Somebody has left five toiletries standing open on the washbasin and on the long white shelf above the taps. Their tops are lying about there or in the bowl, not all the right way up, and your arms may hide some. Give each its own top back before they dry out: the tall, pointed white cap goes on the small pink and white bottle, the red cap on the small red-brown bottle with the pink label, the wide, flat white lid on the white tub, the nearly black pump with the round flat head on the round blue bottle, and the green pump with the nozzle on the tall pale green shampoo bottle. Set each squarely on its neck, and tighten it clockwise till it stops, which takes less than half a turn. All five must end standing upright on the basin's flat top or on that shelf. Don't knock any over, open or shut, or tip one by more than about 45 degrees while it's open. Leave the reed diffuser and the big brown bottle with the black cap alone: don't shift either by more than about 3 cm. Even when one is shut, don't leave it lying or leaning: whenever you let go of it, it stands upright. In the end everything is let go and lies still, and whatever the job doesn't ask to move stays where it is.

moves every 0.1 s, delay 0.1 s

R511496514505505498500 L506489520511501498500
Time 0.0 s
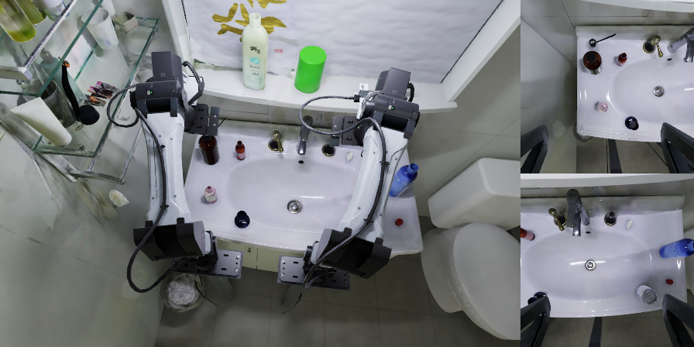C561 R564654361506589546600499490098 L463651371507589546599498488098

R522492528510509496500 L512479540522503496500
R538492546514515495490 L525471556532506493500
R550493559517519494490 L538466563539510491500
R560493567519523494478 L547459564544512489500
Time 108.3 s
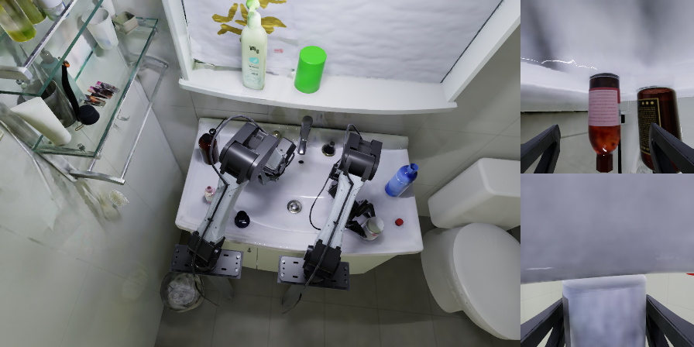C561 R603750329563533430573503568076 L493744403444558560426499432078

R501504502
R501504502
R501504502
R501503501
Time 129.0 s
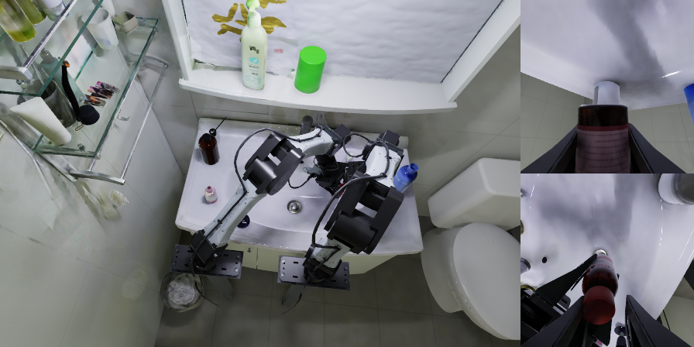C561 R576712355492598516515517403034 L573729357546577456566503575039

R506497504508474491495 L500494499
R506497503505485493494 L501494500
R505497502503492494494 L501494500
R506497499500503496494 L501495500
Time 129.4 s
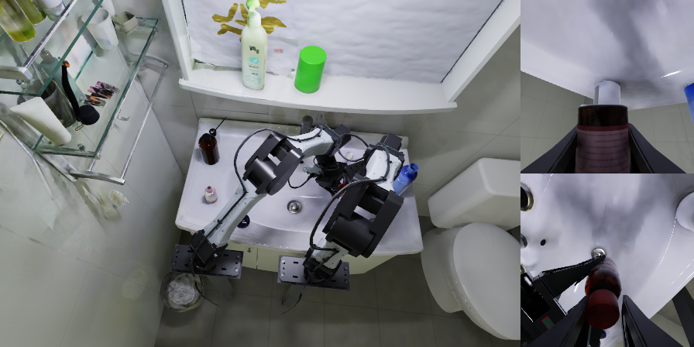C561 R576712356491597521537523410028 L573728357546577456566504575039

R506499495497512498494 L500496500
R505500492493530501494 L500497500
R504500490488546504495 L500498500
R503500491484561506495 L501497500
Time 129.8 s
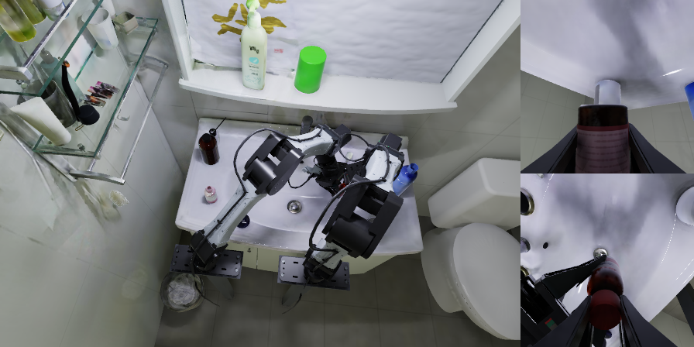C561 R576711355492597521527522406025 L573728356546577456566503575039

R503499493482571508507 L502497501
R503500495482570508500 L502499502
R503502497483565507500 L501500502
R504502497487550505500 L501501502
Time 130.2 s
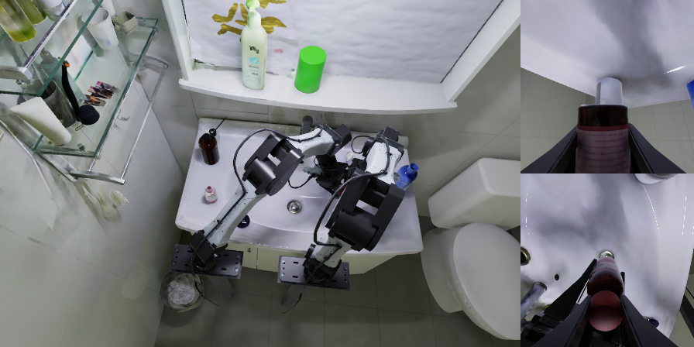C561 R577711355493599510469507405025 L573727356546577456567503575039

R504501498490537503500
R503501498493522501500
R502501498494514500500
R500500495494509500515
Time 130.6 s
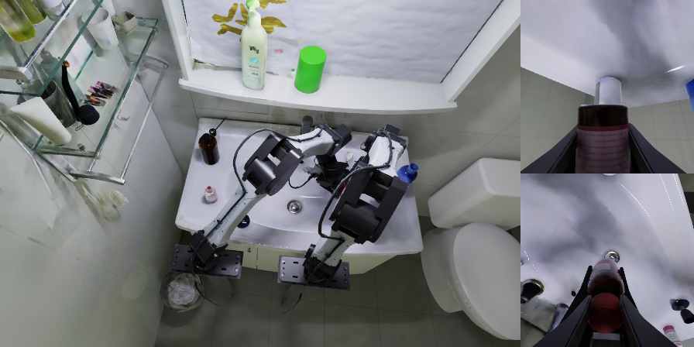C561 R577711355491599505441498419024 L573727356546577456566503575039

R498499492493507500515
R498490492494504500509
R500481493495501500500
R504471497497500498500 L499502500
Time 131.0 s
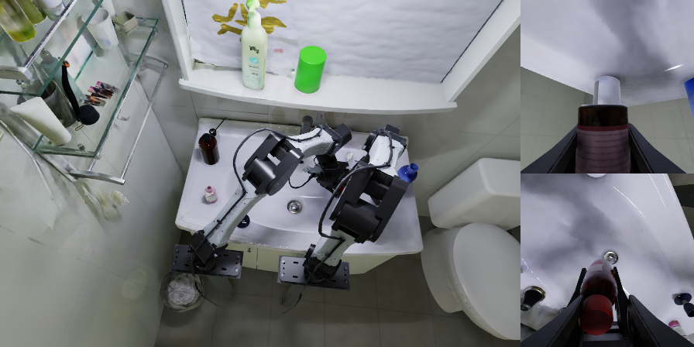C561 R577709354489599502435495424038 L574727356547576456566503575039

R506465500499500497500 L499502500
R506472500499500497500 L499502500
R504480497499500497500 L499502500
R502489494498500498500 L499502500
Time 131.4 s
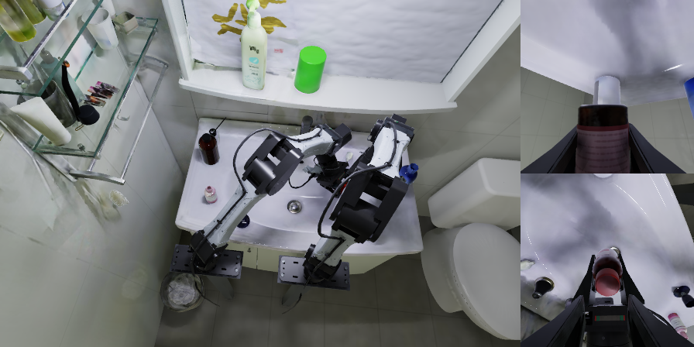C561 R578702356490599504435496424038 L574727356547576456566503575039

R502492494498500497500 L499502500
R504492496499500497500 L499502500
R504493497499500497500 L499502500
R505492498500500496500 L499502500
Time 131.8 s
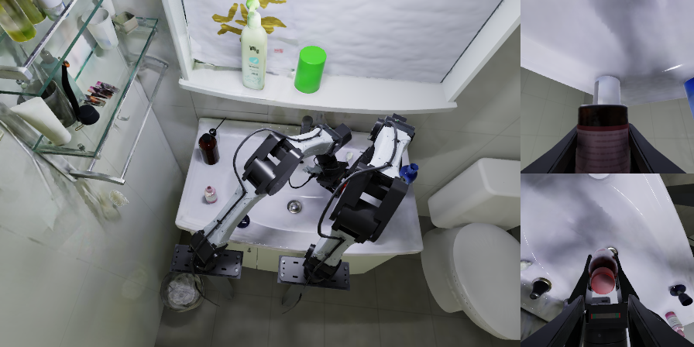C561 R577701355489599502435495424038 L574727356547576456566503575039

R505493498500500496500
R504494498500500497500
R503496499
R502498499
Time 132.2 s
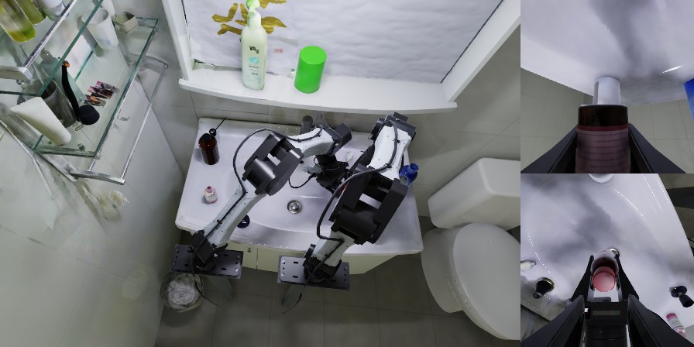C561 R578699355492600502435496424038 L573727357547577456566503575039

hold
hold
hold
hold
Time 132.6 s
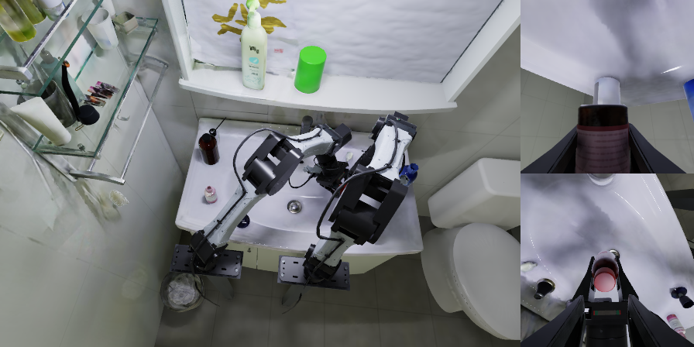C561 R579699355492600502435496424038 L573727357547577456566503575039

hold
R505500506502486497500 L481503491502514502490
R509499511505472494500 L461505482503528503490
R517503526509459489500 L441504478504544503490
R523508539513450485500 L427503479504554503490
R524524552515445483506 L418501483503562502490
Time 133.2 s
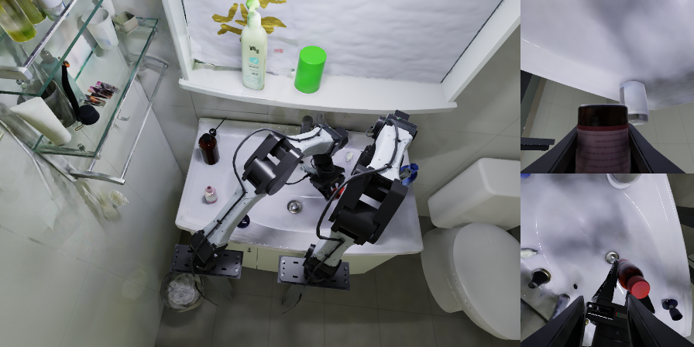C561 R581698357496600505454503411038 L564727352533579449583501555038

R523539559515443482506 L411502485501567502490
R520555562513442480508 L409500491499571502490
R517563563513442479505 L408498497498574503490
R520561566515443475507 L408494507496574504490
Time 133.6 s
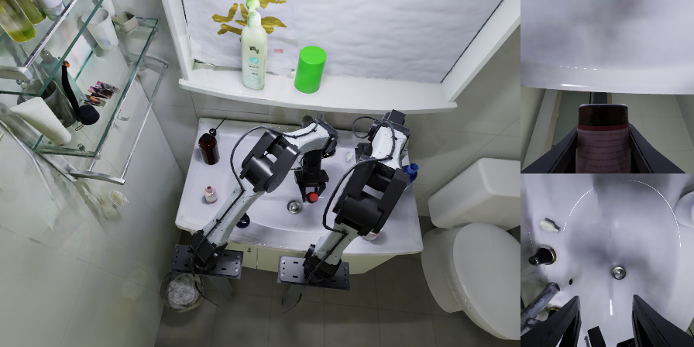C561 R586710370503598517505517402047 L543727350499583444600498497038

R523556569517445472500 L409489517496574504490
R521549570516447468500 L416483532496571502490
R518544570514449464500 L421481543496568502490
R510538566511455465500 L430485554497564503490
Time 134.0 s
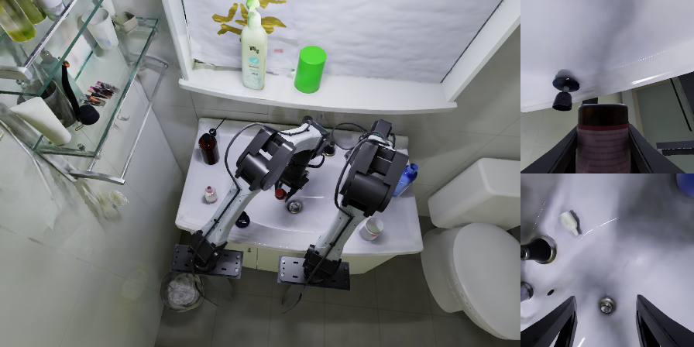C561 R590729385511595531556519419052 L521727354464582456576498435038

R504534561508461467500 L436492560498561504490
R502523549507472474500 L446501567502556505490
R502513539506480481500 L453507572505552505490
R504502529506488487500 L462512575510548506490
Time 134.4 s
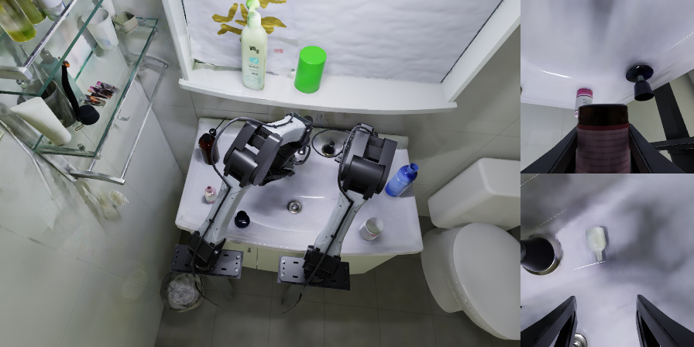C561 R590742397521589540584504446052 L503725370447582480531497405038

R504497523506492492500 L469515577513544508490
R500499517505495495500 L476516574515541510490
R497503513504496497500 L482517572517539512490
R497504511504497498500 L486516566515536516490
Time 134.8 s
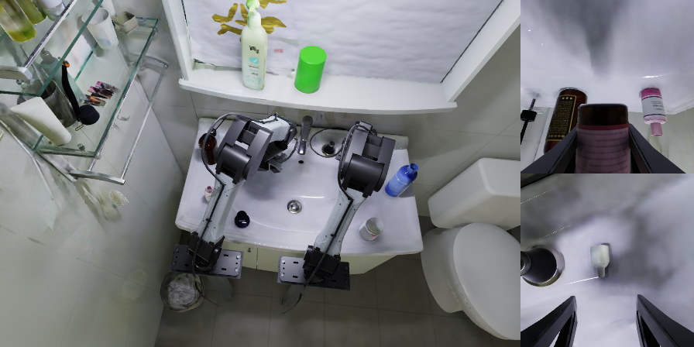C561 R592741401525587543587499451052 L491733390441580513486506401038

R496504511504497498500 L489514562514533519490
R496504509503497499500 L492515558510529521490
R497503506502498499500 L491524549506526524490
R498501503 L488532536502520523490
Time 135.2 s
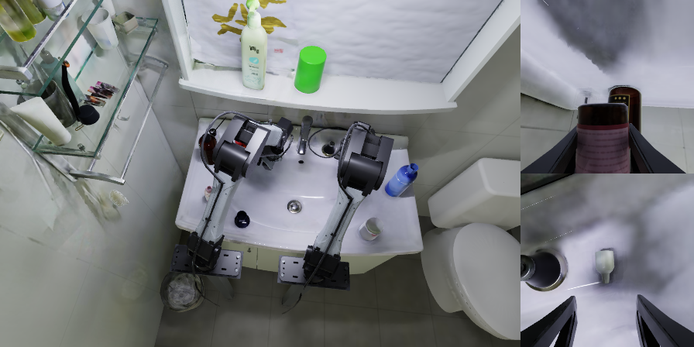C561 R591742403526585546588499453052 L489737404439570537459512410038

L488533528500515521490
L489527518500509516490
R499502498 L491522512501505512490
R499502498 L494511510503502508490
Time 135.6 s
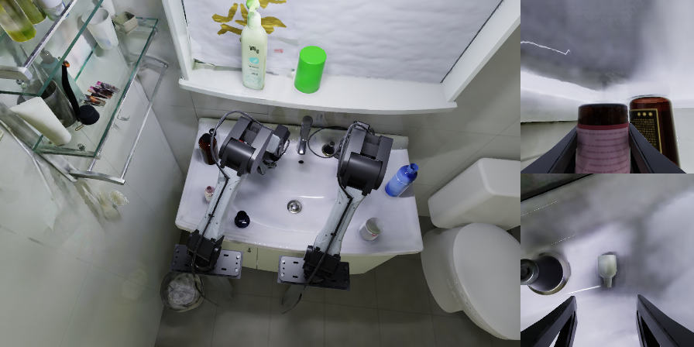C561 R591741404526584547588499453052 L487748410435562544444500417038

R499502498 L496503509504501505490
R499502498 L495501507504500504490
R499502498 L494501505504499504490
R499502498 L494501504504499504490
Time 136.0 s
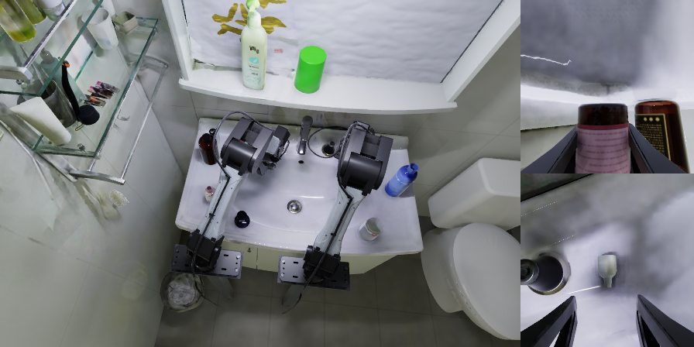C561 R591741404526584547588499453052 L487749412436561546442499419038

R499502498 L493502503503499504490
R499502498 L494503502502499504490
R499501498 L495503501501499503490
L497502500
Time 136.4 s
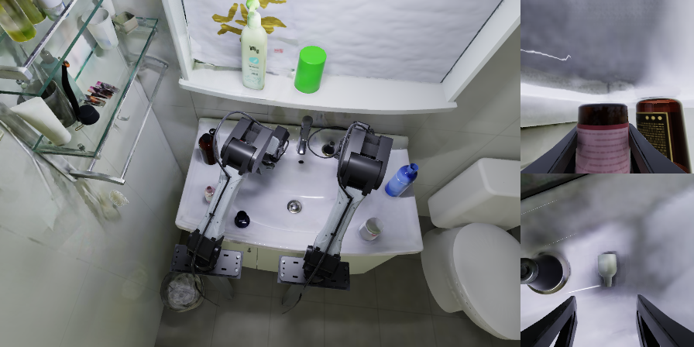C561 R591742404526584547588499453052 L486750412434558547442499418038

hold
L501498501
hold
hold
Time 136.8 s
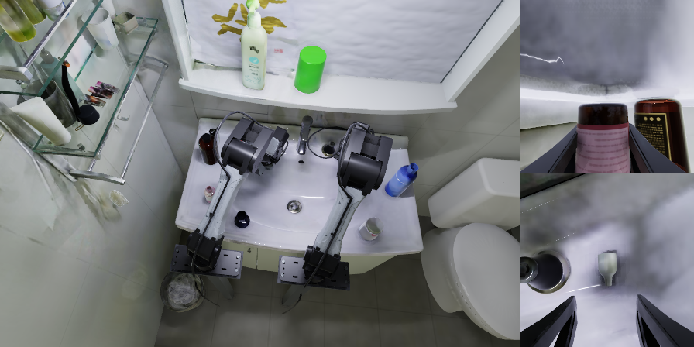C561 R591742404526584547589499453052 L485750413433557547442499418038

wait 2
L501502500
L501504500501500499490
L501507500
L500511499
L500512498499500500490
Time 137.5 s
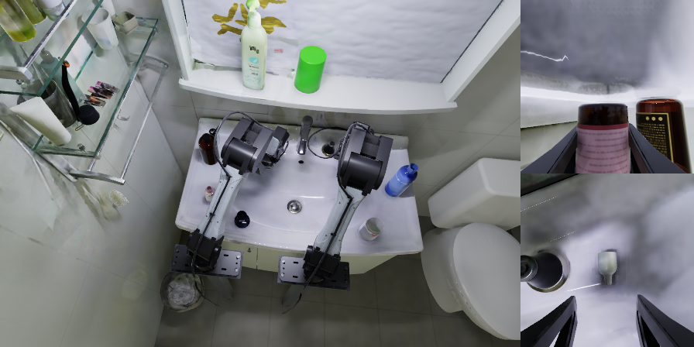C561 R591742403525585547589499453052 L485750413433557547442500418039

L499511498
L500507498499500500540
L500504499500500500540
L501503500500500500529
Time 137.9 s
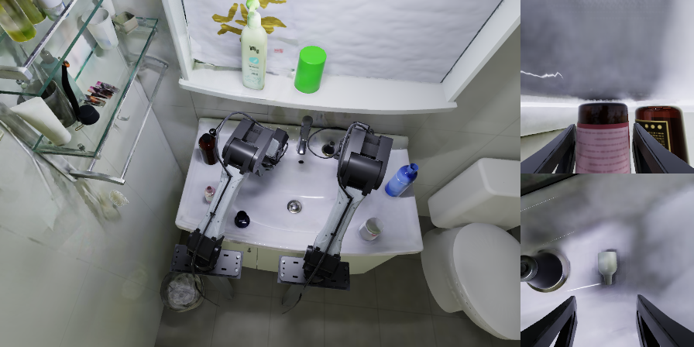C561 R591742403525585547589499453052 L485752413432557547443499418063

L501504499
L501504498
L500506497
L500506497
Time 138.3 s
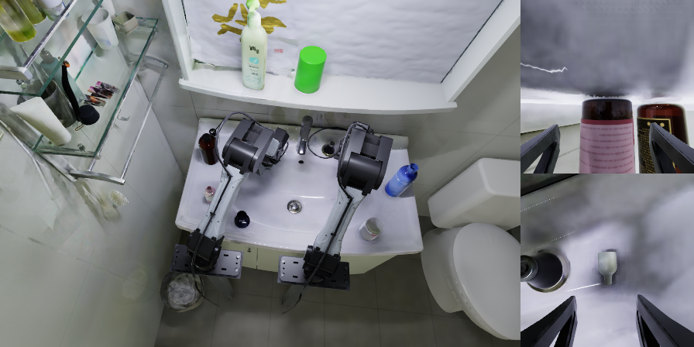C561 R591742403525585547589499453052 L485752413432556547443500418078

L501505498
L502503500499501499500
L507498500500504498500
L511494499501506498500
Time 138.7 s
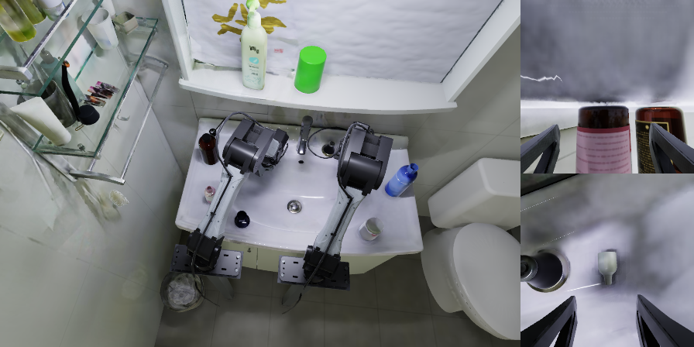C561 R591742403525585547589499453052 L485753413432556547442499418078

L515489486499509498500
L520481475497512497500
L521475459495509495500
L519473450494504492500
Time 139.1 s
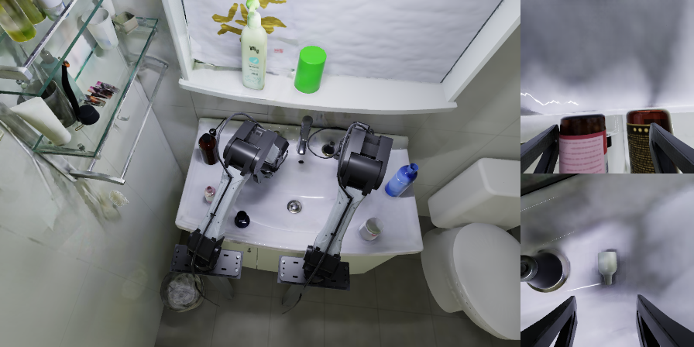C561 R591742403525585547589499453052 L487753404435558549436493424078

L507478441495489490500
L494486432494476490500
L478489431498461492500
L466487430500451494500
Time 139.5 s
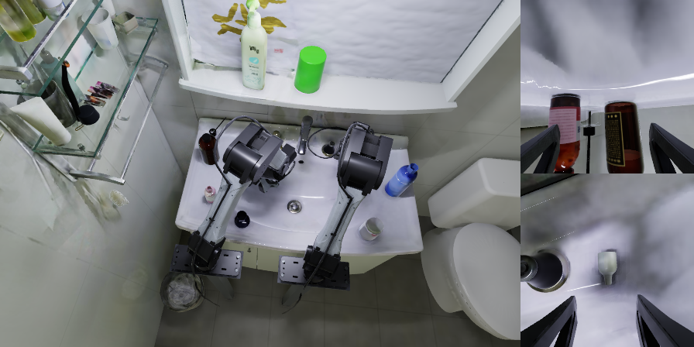C561 R591742403525585547589499453052 L489748390435563542443495418078

L460482438504448499500
L456481443505447504500
L456485451502455508500
L458490455498463510500
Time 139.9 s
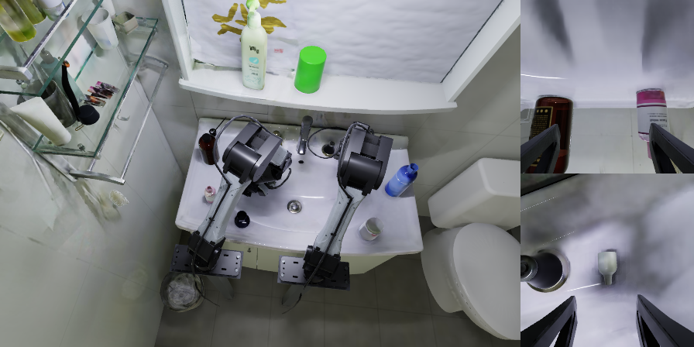C561 R591742403525585547589499453052 L480745376424564513485501401078

L471492464496476508500
L483491474496485505500
L492491482496492503500
L495493486496494502500
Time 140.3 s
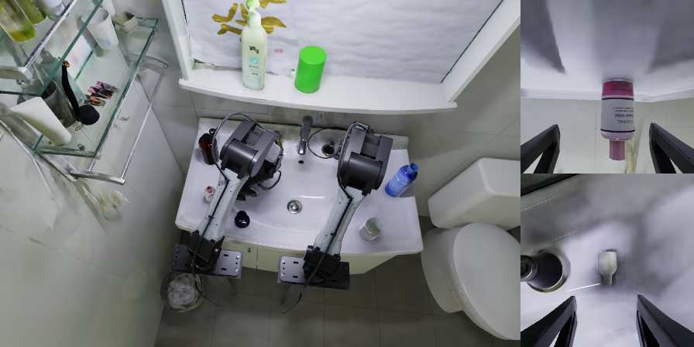C561 R591742403525585547589499453052 L472744369419559495508502400078

L495493487496496502500
L496494488495496502500
L496494488495497502500
L496494490495497502500
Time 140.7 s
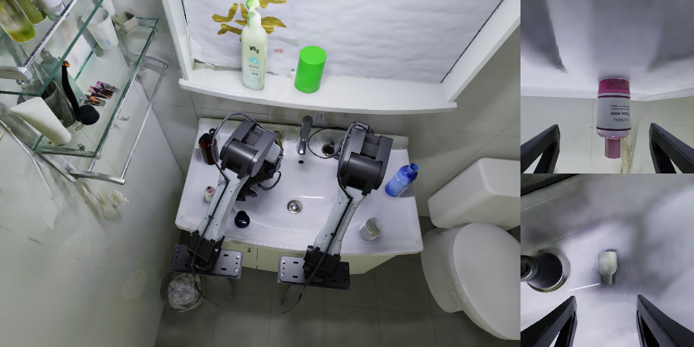C561 R591742403525585547589499453052 L472744368419558493510502401078

L497496493497498501500
L498497496
L499499498
hold
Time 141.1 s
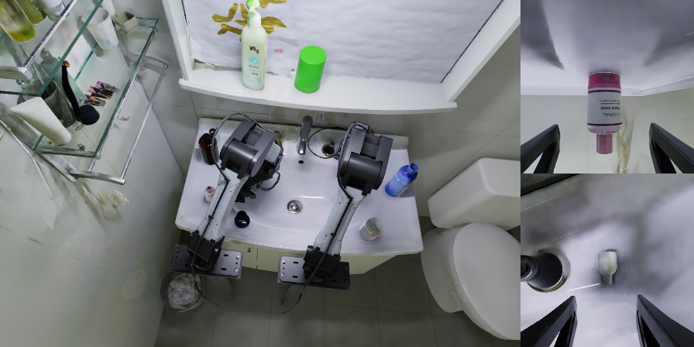C561 R591742403525585547589499453052 L471743365419557489512498401078

hold
hold
R501504502499498501500 L497504505501502499500
R502508504498497501500 L495509509503503498500
R506516511498496502500 L487515509503503498500
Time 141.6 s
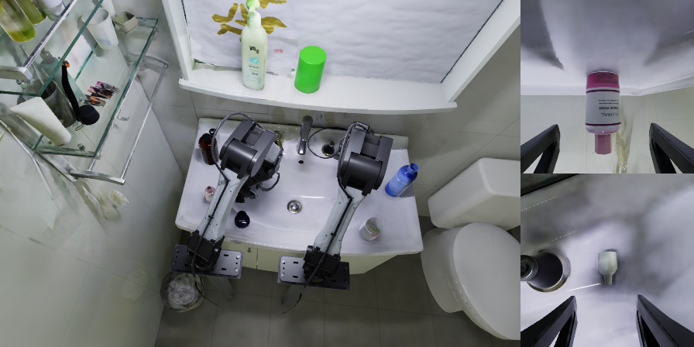C561 R591742403525585547589499454052 L471743365419557488513498401078

R511523518498496501500 L482519510503503499500
R513530518497497501500 L478520509503503500500
R512533513497498501500 L478520508502504501500
R510530510497499501500 L481518506501504501500
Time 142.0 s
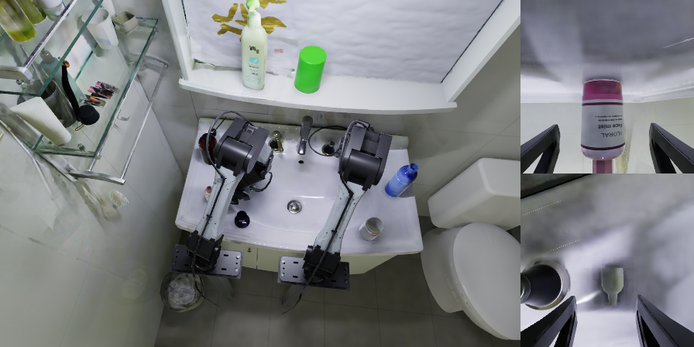C561 R593749409523586546590499457052 L463748364420558486515498401078

R509526509 L484516505501504501500
R508520507 L490512506502504501500
R507516505 L493509506502504501500
R506512503 L497506507501504501500
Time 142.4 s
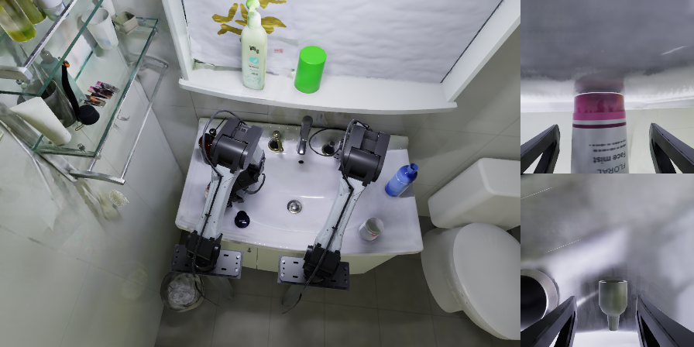C561 R594754411522586545590499457052 L459751363420558486515497401078

R506509503 L498505506501504501500
R506507502 L499504506501504501500
R506507502 L499504506501504501500
R505507502 L499504506501503502500
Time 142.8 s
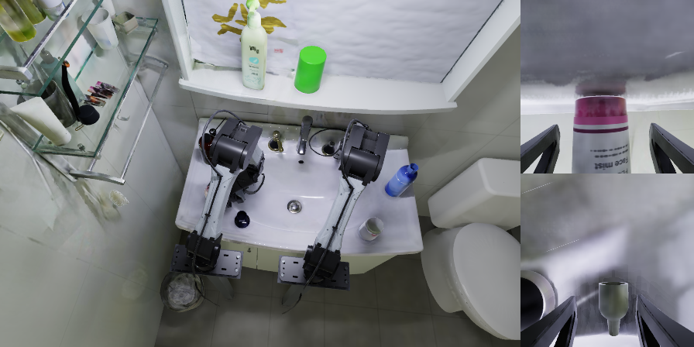C561 R594755412522587545590499457052 L459751364420558486515497401078

R505507502 L498503505501503502500
R504506501 L499503505501503501500
R503503501 L500501505
R501500501 L500501503
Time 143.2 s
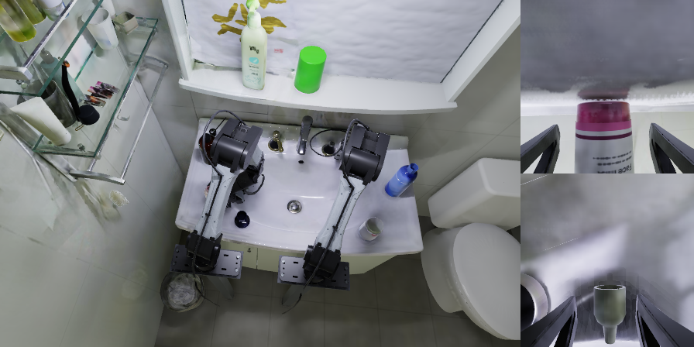C561 R595757412522587544590499457052 L459752364419557488513498401078

R501499502
hold
hold
hold
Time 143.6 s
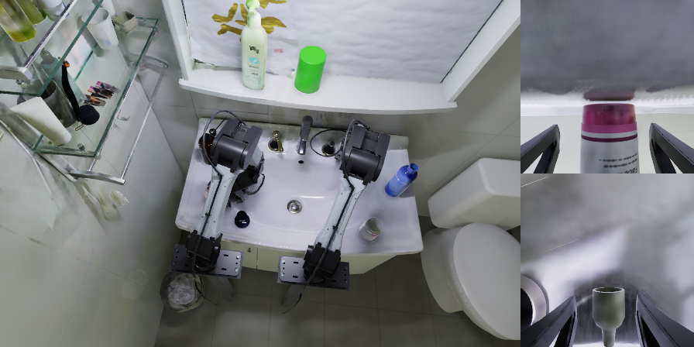C561 R596756412522587545590499457052 L459752365419557490512498401078

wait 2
R500500500500500501460 L501499500500499500460
R500500500500500501460 L501499500500499500460
R500500500500500500479 L501499500500500500460
R499501499499500500490 L501499500500500500477
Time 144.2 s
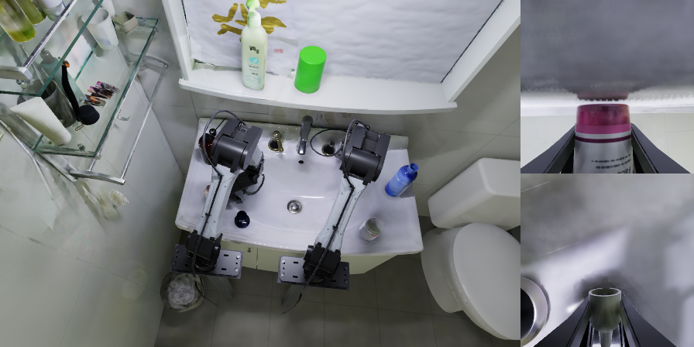C561 R596756412522586545590499457024 L459752365419557489512498401042

R499501498499500500490 L501499500500500500478
R499501498499500500490 L501499500500500500478
R499501499
R499501499
R499501499
R499501499
hold
R499501499
R499501499 L500499500
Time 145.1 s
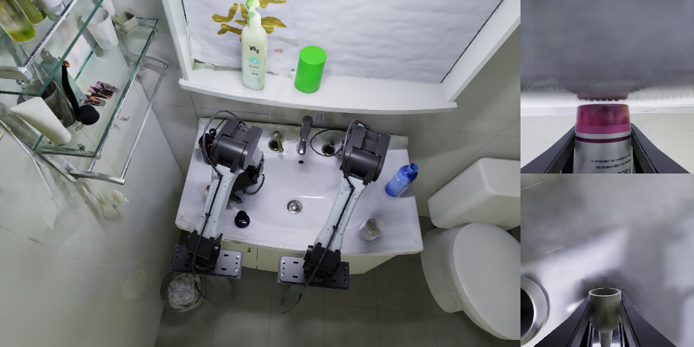C561 R596756412522587545590499457024 L459752365419557489512498401042

R496500498499500503490 L499496496499498500490
R493499497499500504490 L499493492498497500490
R485489498502501512490 L504484486499489498490
R477479498505502520490 L509476482501482496490
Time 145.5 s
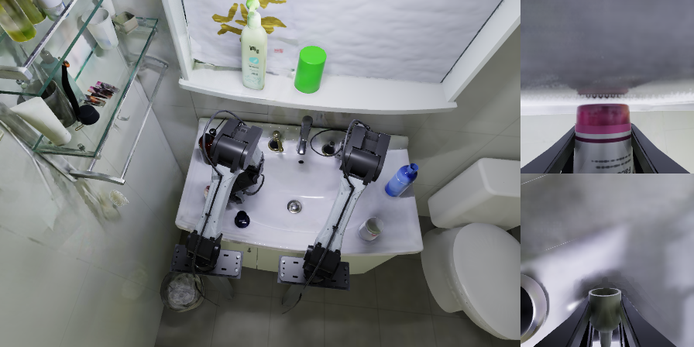C561 R595757412521587544590500457024 L458751363419557486514496401042

R463471489506506534490 L526470484506469492490
R455464480507511544490 L540468488511458488490
R451462473503519550490 L555474489513446487490
R448465469498523554490 L564479486511438487490
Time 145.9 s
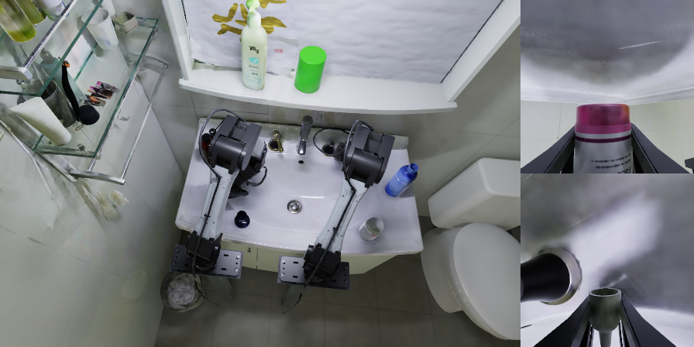C561 R586753407497589545583527452024 L466745363430565471540502409042

R441470470492525554490 L570488483507432489490
R435473470486526553490 L573495482503428490490
R433470470482526552490 L575506482498426492490
R433467472479525551490 L576512485495425493490
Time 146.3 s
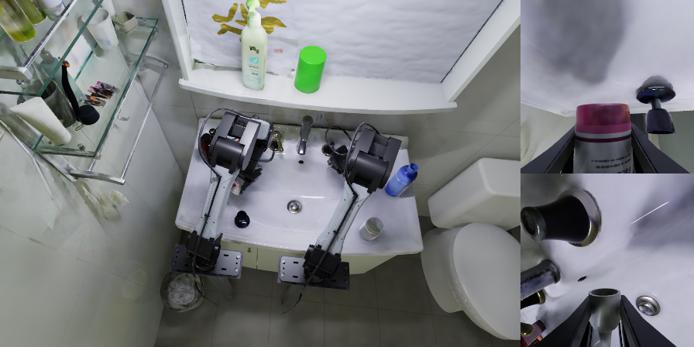C561 R571747398466584541547554430024 L486741366466579449586505449042

R434463472476524551490 L577514494495426492490
R433462472474523551490 L578515504496426491490
R434461473471521550490 L577516517498428489490
R436460474470519549490 L575518526498430487490
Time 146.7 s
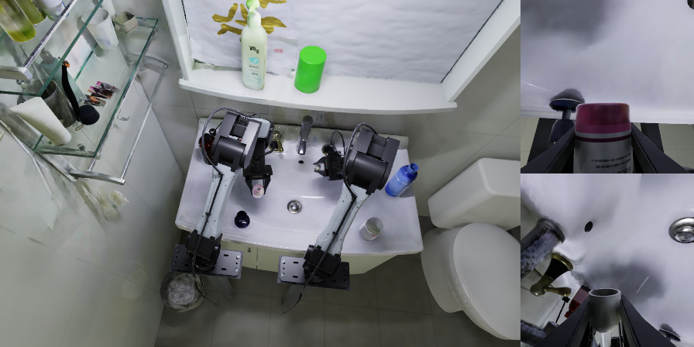C561 R555741390439571534504546411024 L506745364510579440599500516041

R442462478472516543490 L569515535497433485490
R447464479474512537490 L567510545498436482490
R460469484480508528490 L561504550498441481490
R471472489486506520490 L557498552497446480490
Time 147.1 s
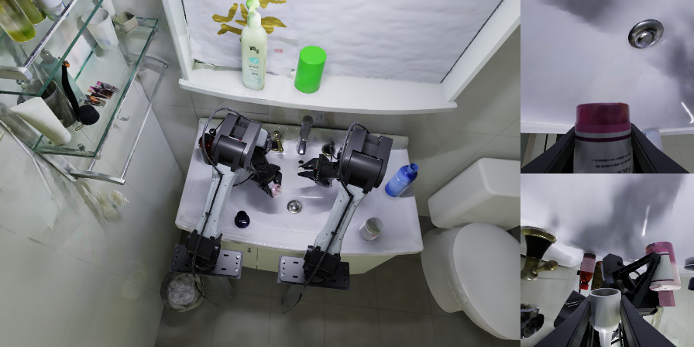C561 R539735384420554527478517404024 L521754369548575455570498572041

R483477493491504513490 L548493545497457481490
R489481494495503509490 L541490537497466482490
R492483496497501506490 L531487528499478484490
R493484496498501505490 L524486520500486487490
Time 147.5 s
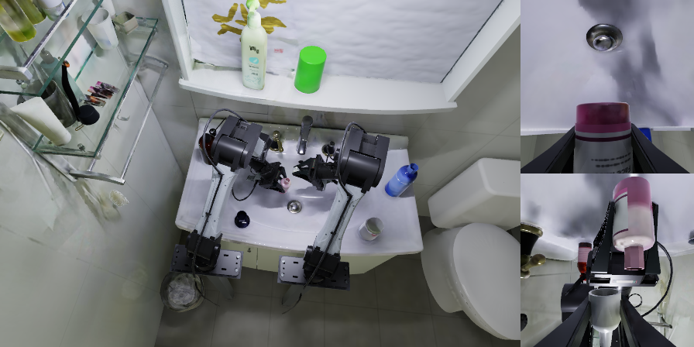C561 R535732382416548526473506404024 L530758377568569477533499594041

R493485496498500504490 L519486515502493489490
R493485496499500504490 L515487510503497490490
R494487496499500503490 L513488506503499491490
R495492496 L512488504503501491490
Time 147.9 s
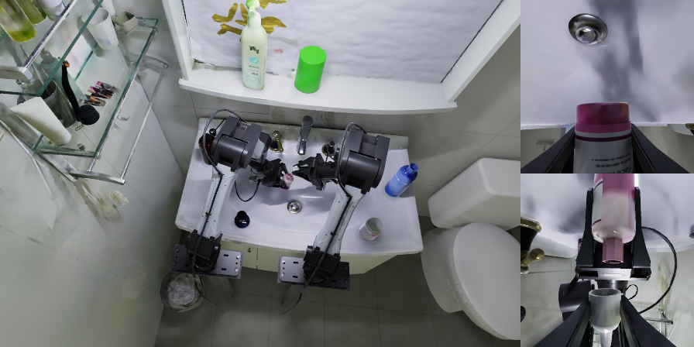C561 R535730382415546526473505404024 L532757380573567483523499597041

R497497497 L511489503503501492490
R499501498 L510490503503501493490
L508492502503501495490
L505493503502501497490
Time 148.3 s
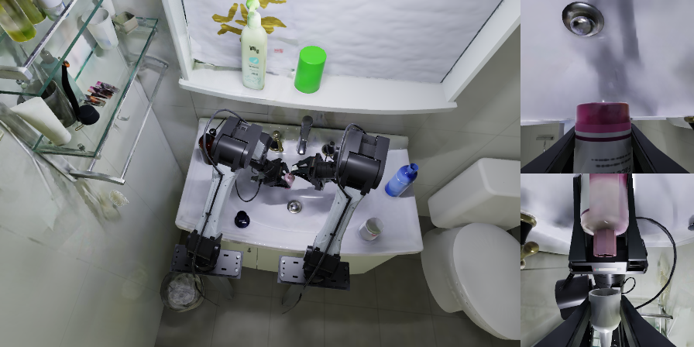C561 R534728381414545526473503404024 L534756380576563484523497597041

L503494503
L501496503
L501496504
L500497503
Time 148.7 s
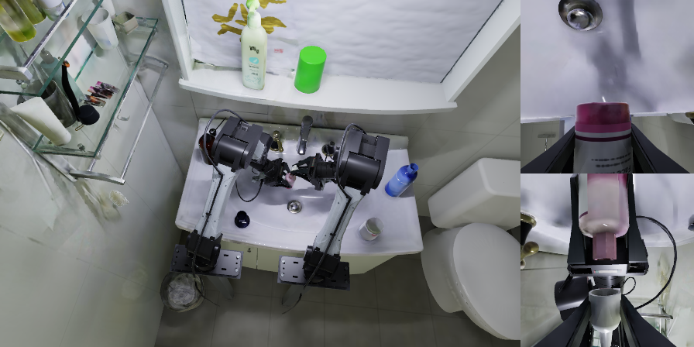C561 R534728381414545526473503404024 L535755380577562484523496597041

L500498502
L500499502
hold
hold
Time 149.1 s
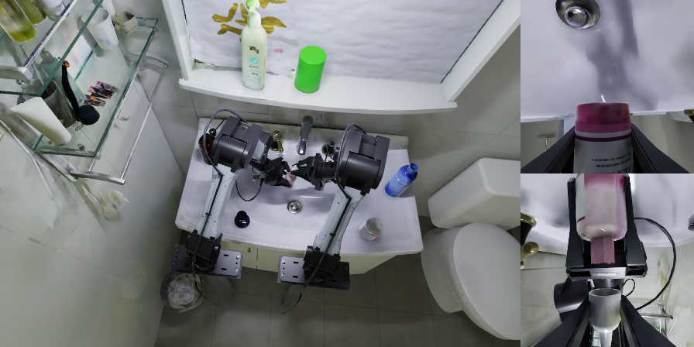C561 R534728381414545526473503404024 L535754381577561484523495597041

hold
hold
hold
hold
R499502503501500501490
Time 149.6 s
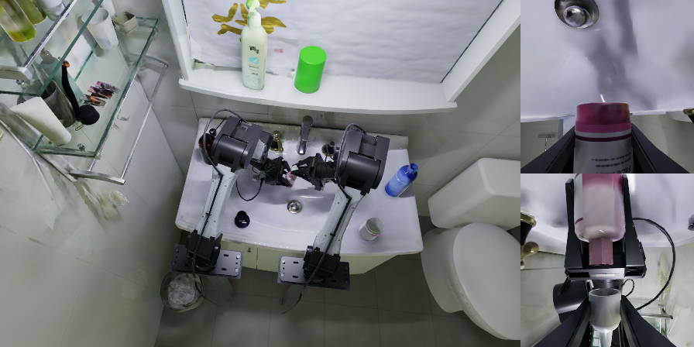C561 R534728381414545526473503404024 L535754381577561484523495597041

R498504505503500502490
R498508506503500503490
R496513505502500504490
R496516504501500503490
